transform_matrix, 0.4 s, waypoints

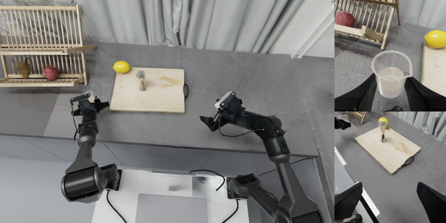R 233 -120 225, 52 58 -63, 74 -67 -1, 98. L 318 413 85, 83 32 -46, 38 -93 4, 43. Camera -119 39 872, 46 1 -89, 7 -100 2
right matrix: 0.426 0.743 0.517 0.233 0.465 -0.669 0.579 -0.120 0.776 -0.006 -0.630 0.225; gripper: 0.098
left matrix: 0.419 0.376 0.827 0.318 0.205 -0.926 0.317 0.413 0.885 0.037 -0.465 0.085; gripper: 0.043

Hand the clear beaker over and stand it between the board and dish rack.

right matrix: 0.425 0.742 0.518 0.232 0.464 -0.670 0.579 -0.120 0.777 -0.005 -0.630 0.225; gripper: 0.100
left matrix: 0.357 0.252 0.900 0.337 0.087 -0.968 0.237 0.428 0.930 -0.006 -0.367 0.033; gripper: 0.037
